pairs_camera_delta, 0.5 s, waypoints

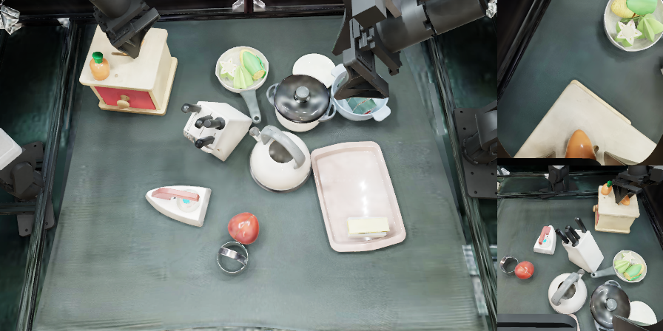R 136 -137 574, -72 20 66, 5 -94 34, 74. L -244 -245 785, 29 21 93, 49 80 -33, 56. Camera 770, -1 -36 -93

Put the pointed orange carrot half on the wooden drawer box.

R: position x=+0 y=+0 z=+0 | L: position x=+1 y=-33 z=-78 rotation rx=+0.4 ry=+0.1 rz=-0.2 grip=+1
